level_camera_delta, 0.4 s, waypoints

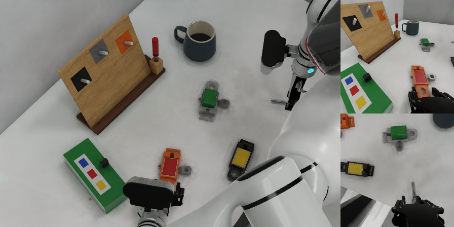R 304 1027 625, 1 100 0, 26 -1 97, 32. L -10 1054 404, 11 70 70, 99 0 -16, 48. Camera 1079, 0 87 50, 100 0 0

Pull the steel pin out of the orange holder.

R442486469499516501501 L502508508500500500499
